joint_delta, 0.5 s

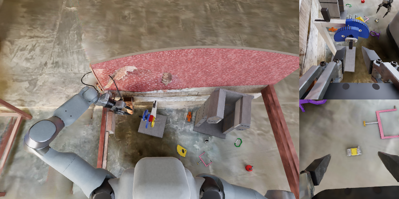R joints -120 14 -7 94 41 29 13, 35 -390 76, 45 27 -85, 49 -87 -2, 91. L joints 118 41 -58 -88 -74 -18 61, 442 143 466, -13 -76 -64, -98 17 -1, 30. Camera 53 30 1549, 40 -1 -91, -1 -100 0

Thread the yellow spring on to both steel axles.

R499513498487497490506501 L500500500500500500500501
